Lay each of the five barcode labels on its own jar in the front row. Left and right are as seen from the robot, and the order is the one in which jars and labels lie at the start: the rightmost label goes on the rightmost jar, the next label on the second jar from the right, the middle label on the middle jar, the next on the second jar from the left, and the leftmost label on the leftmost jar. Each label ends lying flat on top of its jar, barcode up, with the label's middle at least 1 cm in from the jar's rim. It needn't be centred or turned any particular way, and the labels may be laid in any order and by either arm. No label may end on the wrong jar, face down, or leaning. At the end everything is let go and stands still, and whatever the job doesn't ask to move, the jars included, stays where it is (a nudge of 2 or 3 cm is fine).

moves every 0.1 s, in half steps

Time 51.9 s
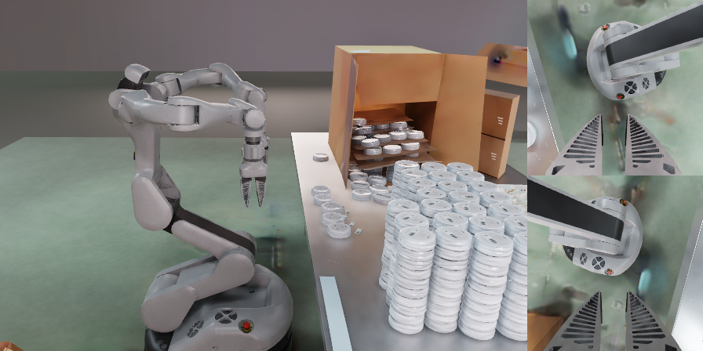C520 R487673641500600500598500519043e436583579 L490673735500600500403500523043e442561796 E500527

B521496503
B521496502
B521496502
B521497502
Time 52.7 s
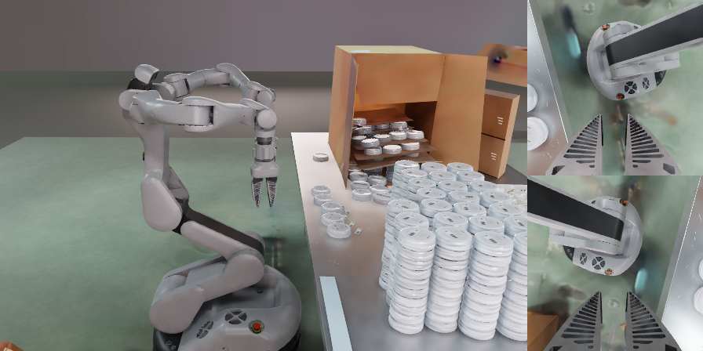C520 R497673640500600500598500520043e447583578 L499673734500600500402500522043e450561795 E500527

B521496502
B521496502
B521496502
B521496503
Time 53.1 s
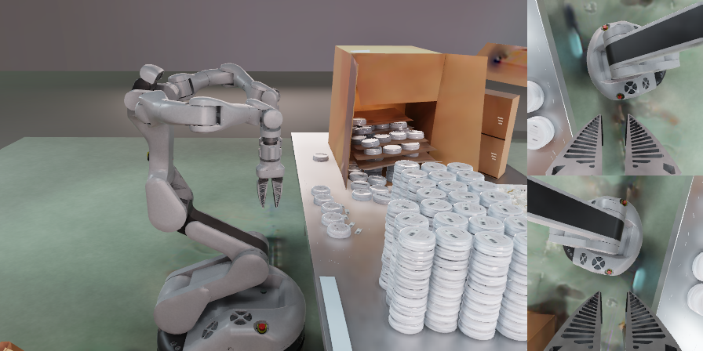C520 R503673639500600500598500520043e453583577 L504673733500600500402500522043e456561794 E500527

B521496503
B521496503
B521497502
B521497502
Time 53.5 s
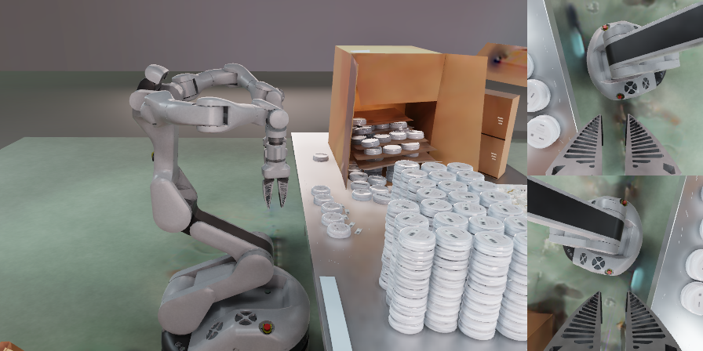C520 R507673639500600500598500520043e457583576 L508673733500600500402500521043e459561793 E500527

B521497503
B522496503
B522496503
B522496502
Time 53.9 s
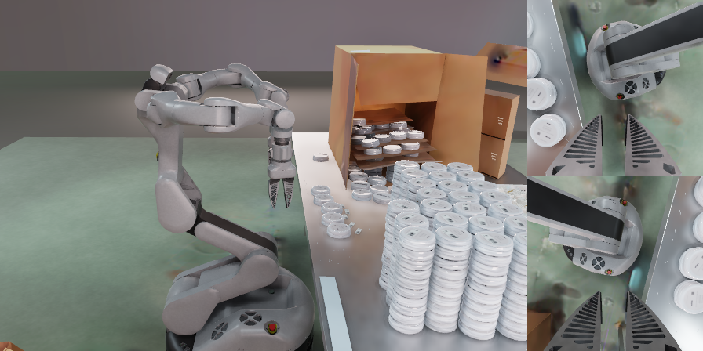C520 R512673639500600500598500521043e463583576 L513673733500600500402500521043e464561793 E500527

B522496502
B521496502
B521496503
B521496503
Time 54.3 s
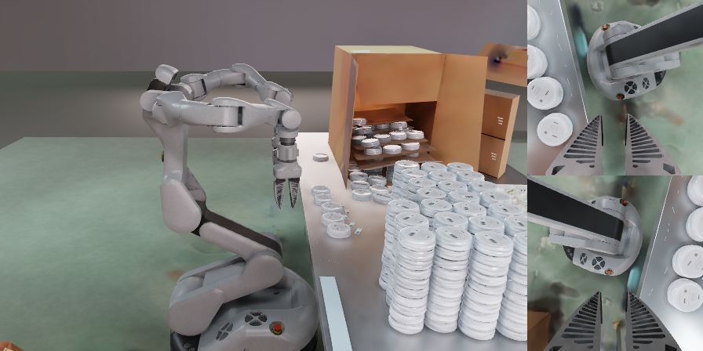C520 R518673638500600500598500521043e469583575 L518673732500600500402500520043e469561792 E500527

B521497503
B521497502
B521497502
B521496502
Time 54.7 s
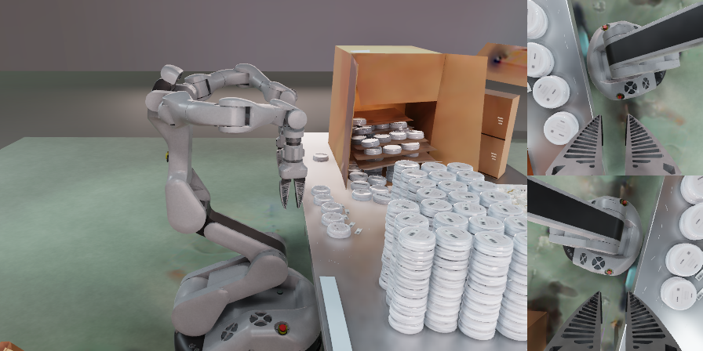C520 R523673638500600500598500522043e474583575 L522673732500600500402500520043e473561791 E500527

B521496503
B521496503
B521496503
B521496503
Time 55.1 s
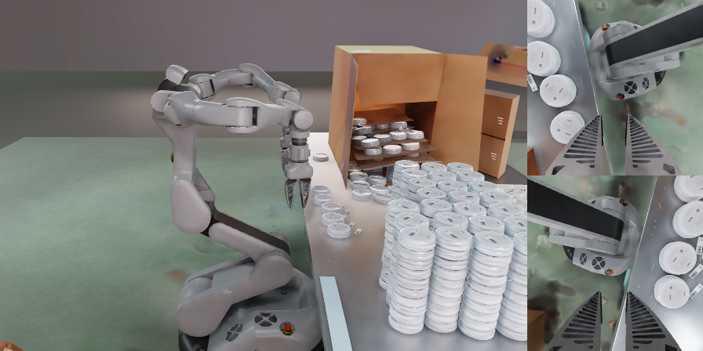C520 R529673637500600500598500522043e480583574 L528673731500600500402500519043e478561791 E500527

B521497502
B522497502
B522497502
B522496503
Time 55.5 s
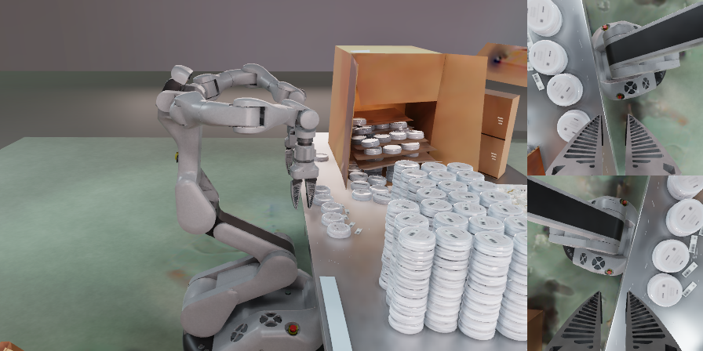C520 R533673637500600500597500522043e485583574 L532673731500600500402500519043e482561790 E500527

B521496503
B521496503
B521496502
B521497502
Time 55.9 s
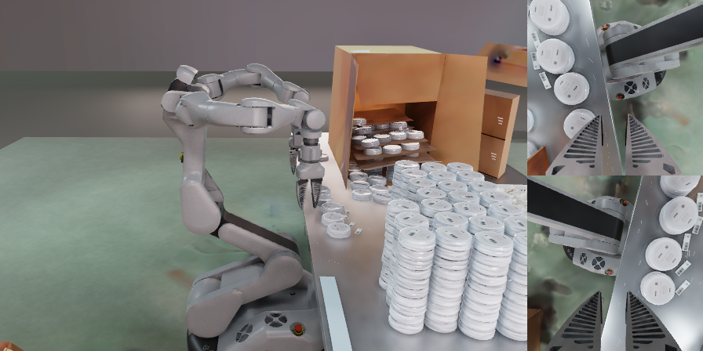C520 R538673637500600500597500523043e490583573 L537673731500600500402500519043e486561790 E500527

B521497503
B521497503
B521497503
B521496502
